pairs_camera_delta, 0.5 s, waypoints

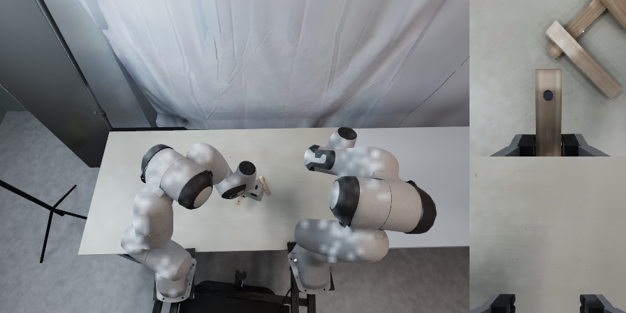R 414 53 1198, 0 49 87, 100 -1 0, 46. L 33 187 1282, -6 50 86, 93 34 -13, 18. Camera 1281, 0 -49 -87

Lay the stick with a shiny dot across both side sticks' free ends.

R: position x=+0 y=+0 z=+0 grip=-1 | L: position x=+96 y=-11 z=+30 rotation rx=-0.8 ry=+16.6 rz=+36.9 grip=-18
